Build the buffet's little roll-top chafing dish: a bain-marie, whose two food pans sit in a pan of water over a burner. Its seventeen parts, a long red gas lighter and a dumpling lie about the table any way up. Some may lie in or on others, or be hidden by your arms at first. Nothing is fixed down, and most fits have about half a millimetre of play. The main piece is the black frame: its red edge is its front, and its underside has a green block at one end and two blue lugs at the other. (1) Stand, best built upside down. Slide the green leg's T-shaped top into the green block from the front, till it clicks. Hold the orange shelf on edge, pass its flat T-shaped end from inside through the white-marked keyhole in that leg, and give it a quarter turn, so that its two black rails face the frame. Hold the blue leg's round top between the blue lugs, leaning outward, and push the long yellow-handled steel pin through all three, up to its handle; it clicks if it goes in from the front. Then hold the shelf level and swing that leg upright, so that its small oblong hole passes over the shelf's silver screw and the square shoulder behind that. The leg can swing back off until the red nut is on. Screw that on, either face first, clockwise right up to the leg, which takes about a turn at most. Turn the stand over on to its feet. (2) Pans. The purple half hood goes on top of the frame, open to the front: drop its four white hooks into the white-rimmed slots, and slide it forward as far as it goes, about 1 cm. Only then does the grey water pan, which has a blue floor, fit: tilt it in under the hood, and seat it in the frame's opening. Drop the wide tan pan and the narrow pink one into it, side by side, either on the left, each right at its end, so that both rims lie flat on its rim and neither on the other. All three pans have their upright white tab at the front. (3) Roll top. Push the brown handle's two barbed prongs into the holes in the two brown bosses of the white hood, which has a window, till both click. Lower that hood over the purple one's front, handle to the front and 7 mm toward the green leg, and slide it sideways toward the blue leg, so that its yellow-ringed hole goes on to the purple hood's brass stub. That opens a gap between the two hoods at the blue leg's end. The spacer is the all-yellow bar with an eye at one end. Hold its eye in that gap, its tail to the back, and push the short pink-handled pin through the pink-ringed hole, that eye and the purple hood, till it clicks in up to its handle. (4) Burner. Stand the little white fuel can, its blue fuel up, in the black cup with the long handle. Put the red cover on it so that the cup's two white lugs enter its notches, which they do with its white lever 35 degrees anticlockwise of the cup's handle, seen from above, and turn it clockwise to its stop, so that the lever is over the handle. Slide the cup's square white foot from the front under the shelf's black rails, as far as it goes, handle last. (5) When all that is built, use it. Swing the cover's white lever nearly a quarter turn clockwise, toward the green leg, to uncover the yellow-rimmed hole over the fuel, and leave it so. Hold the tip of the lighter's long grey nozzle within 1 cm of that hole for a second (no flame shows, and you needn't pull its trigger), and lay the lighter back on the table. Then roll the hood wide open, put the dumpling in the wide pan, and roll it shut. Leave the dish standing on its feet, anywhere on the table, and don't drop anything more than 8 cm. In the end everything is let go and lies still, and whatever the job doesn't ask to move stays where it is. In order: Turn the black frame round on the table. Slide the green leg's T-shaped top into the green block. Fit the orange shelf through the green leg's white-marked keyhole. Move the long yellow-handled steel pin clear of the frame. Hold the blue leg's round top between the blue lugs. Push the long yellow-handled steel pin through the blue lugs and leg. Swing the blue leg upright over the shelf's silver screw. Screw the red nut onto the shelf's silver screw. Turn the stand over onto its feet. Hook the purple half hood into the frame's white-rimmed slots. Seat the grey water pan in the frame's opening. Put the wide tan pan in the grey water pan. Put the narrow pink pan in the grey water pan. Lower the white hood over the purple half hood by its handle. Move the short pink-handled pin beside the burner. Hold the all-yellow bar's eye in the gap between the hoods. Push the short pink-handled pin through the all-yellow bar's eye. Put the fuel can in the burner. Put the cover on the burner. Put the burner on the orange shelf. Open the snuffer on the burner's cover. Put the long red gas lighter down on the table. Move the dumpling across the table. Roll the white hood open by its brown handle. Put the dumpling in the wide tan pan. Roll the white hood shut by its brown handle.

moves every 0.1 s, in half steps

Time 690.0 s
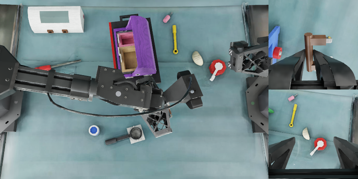C576 R566633314487569571599500517065 L516668277524597507527500404011

L459516496505502503490
L465518498505502503490
L470518498505502503490
L472516498
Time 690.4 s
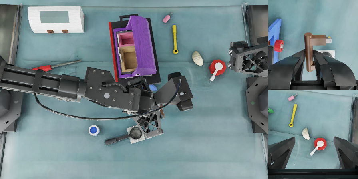C576 R566633314487569571599500517065 L511667276524597508527501404011

L475518497
L475518497
L474518499
L481518499
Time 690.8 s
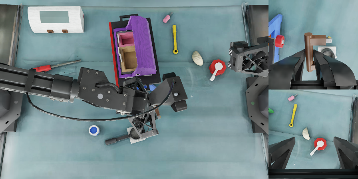C576 R566633314487569571599500517065 L508667276525597508527501404011

L487518498
L488520499
L491520499
L491520499504502505490
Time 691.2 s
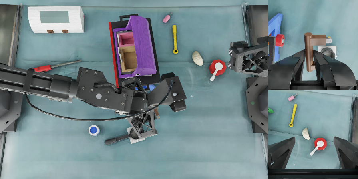C576 R566633314487569571599500517065 L508667276525597508527502404011

L491520499504502505490
L491520499
L491520499
L491520499
L491520499
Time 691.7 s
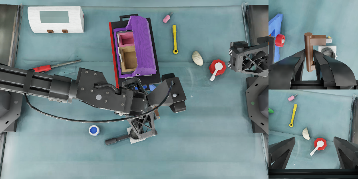C576 R566633314487569571599500517065 L508667276525596509526502404011

L491520499
L493518500
L496514499
L497512500
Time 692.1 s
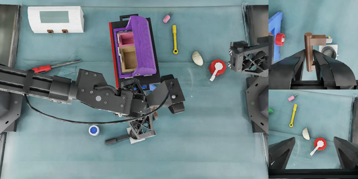C576 R566633314487569571599500517065 L507668276524597509526503403011

L497510500
L498510499
L498510499
L500508500
L500508500
L500508500
L499508502
L497510500
L499508502
L500508500
L470512498
L441516498502502501490
L422510497504504498490
L446502497
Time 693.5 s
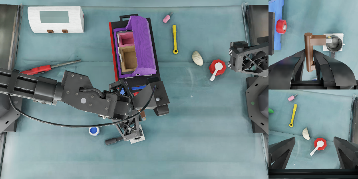C576 R566633314487569571599500517065 L497671275524597510525504403011

L444508503502494501490
L435516513499486504490
L426520519498482506490
L428524523497472508490
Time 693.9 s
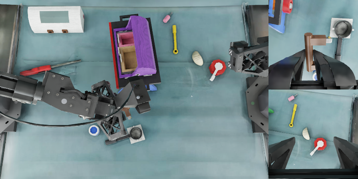C576 R566633314487569571599500517065 L486673277521597512533504406011

L431526530496462509490
L437528534495458511490
L444526539495458511490
L448524537495456514490
